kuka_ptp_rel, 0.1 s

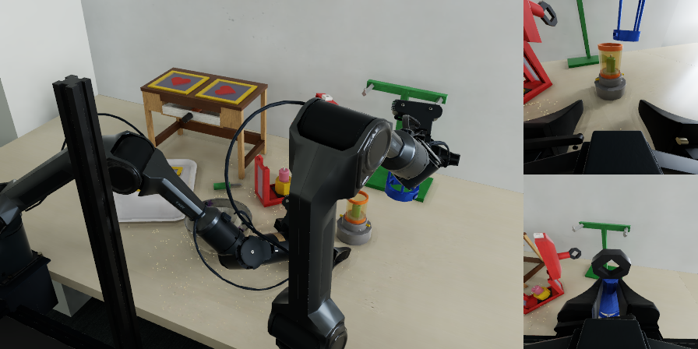R joints -12 91 -49 -61 -28 51, 452 -330 215, 91 16 -38, 16 -99 -3, 22. L joints -69 148 -94 -60 -45 37, 341 -214 24, 83 -46 -32, -48 -88 -1, 95. Camera -442 -448 706, 75 37 -54, 44 -90 0

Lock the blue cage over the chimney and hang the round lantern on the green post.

R: PTP_REL {A1 0.58, A2 -1.52, A3 -0.12, A4 -5.71, A5 -0.97, A6 4.78}
R: GRIP(0.0)
L: GRIP(95.9)
